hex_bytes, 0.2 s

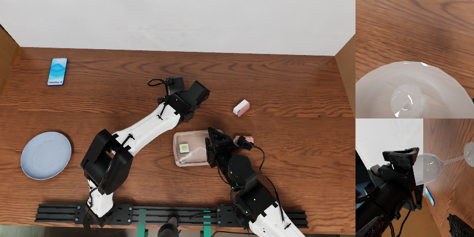R 114 704 244, -40 27 87, -4 95 -31, 53. L 2 762 412, -15 74 65, 97 -1 23, 93. Camera 919, 1 92 40, 100 -1 0

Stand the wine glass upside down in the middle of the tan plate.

8008008008008008006F580780180B800800800054
